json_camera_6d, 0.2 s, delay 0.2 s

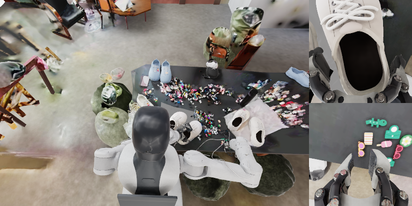R 594 362 1334, -5 28 96, 98 -17 10, 30. L 274 278 1355, 64 11 76, 41 78 -46, 115. Camera 1364, 0 -51 -86
{"right": {"position": [0.594, 0.362, 1.334], "rotation": [-0.189, -0.945, 0.265, 0.981, -0.169, 0.096], "gripper": 0.030}, "left": {"position": [0.274, 0.278, 1.355], "rotation": [0.645, -0.611, -0.458, 0.413, 0.784, -0.464], "gripper": 0.115}}

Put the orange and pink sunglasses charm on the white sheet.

{"right": {"position": [0.594, 0.329, 1.290], "rotation": [-0.189, -0.947, 0.261, 0.981, -0.170, 0.092], "gripper": 0.103}, "left": {"position": [0.276, 0.269, 1.334], "rotation": [0.642, -0.608, -0.467, 0.404, 0.786, -0.469], "gripper": 0.120}}
